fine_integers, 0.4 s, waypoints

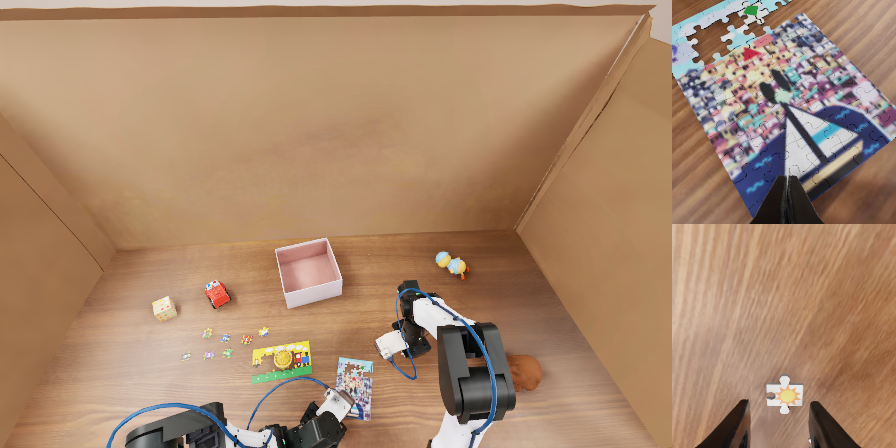R 295 -247 25, -2 0 -100, 95 32 -2, 30. L 151 -41 15, 51 -51 -69, -71 -70 -1, 2. Camera -47 -32 909, 70 -3 -72, -6 -100 -1
29466,-24673,2487,-18245,-25397,170,2988,15111,-4144,1550,24373,-10217,10493,234

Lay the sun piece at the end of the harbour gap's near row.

29469,-24673,1226,-18087,-25424,247,3098,15002,-3860,1268,24554,-10341,10332,259
